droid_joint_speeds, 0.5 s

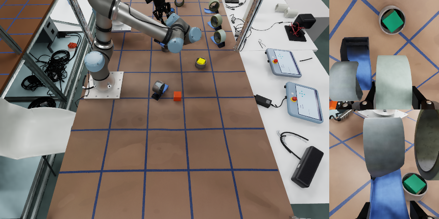R joints 84 -72 98 -79 -59 207, 451 -145 174, -47 58 -67, 73 68 9, 54. L joints -121 -92 -107 -47 89 -162, 438 -44 282, 33 -22 -92, 73 68 10, 49. Camera 430 -1154 989, -1 50 -86, 100 0 -1

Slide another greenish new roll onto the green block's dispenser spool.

[0.00, 0.00, 0.00, 0.00, 0.00, 0.00, 0.84, 0.00, 0.00, -0.02, 0.02, 0.00, -0.01, 0.90]
